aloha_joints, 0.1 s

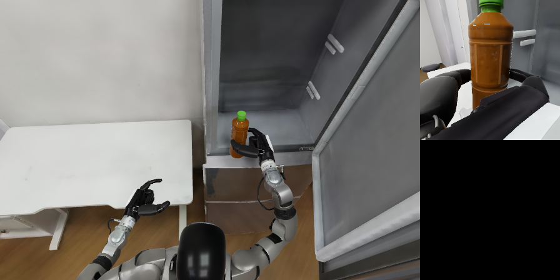R joints -67 -63 8 -1 73 65 -17, 435 -122 441, 50 87 4, 87 -49 -7, 58, tips -2 72 196, 1 150 198, -6 101 122, -28 105 122, -47 110 119. L joints 48 69 3 -27 -62 -27 -1, 269 175 266, 46 -88 12, 88 47 1, 94, tips 19 52 197, 23 165 202, 23 99 124, 44 101 121, 65 103 122. Camera -104 -36 1087, 62 3 -78, 6 -100 1
[0.833, 1.196, 0.061, -0.464, -1.079, -0.478, -0.012, 0.93, 0.019, 0.052, 0.197, 0.023, 0.165, 0.202, 0.023, 0.099, 0.124, 0.044, 0.101, 0.121, 0.065, 0.103, 0.122, -1.162, -1.108, 0.148, -0.019, 1.270, 1.136, -0.294, 0.58, -0.002, 0.072, 0.196, 0.001, 0.150, 0.198, -0.006, 0.101, 0.122, -0.028, 0.105, 0.122, -0.047, 0.110, 0.119]

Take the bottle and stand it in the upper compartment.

[0.810, 1.095, -0.041, -0.497, -0.953, -0.461, 0.159, 1.00, 0.019, 0.053, 0.197, 0.023, 0.165, 0.202, 0.023, 0.099, 0.124, 0.044, 0.101, 0.121, 0.065, 0.103, 0.122, -1.283, -1.032, 0.221, 0.134, 1.123, 1.058, -0.334, 0.19, -0.002, 0.072, 0.196, 0.001, 0.151, 0.198, -0.006, 0.101, 0.122, -0.028, 0.105, 0.122, -0.047, 0.110, 0.119]
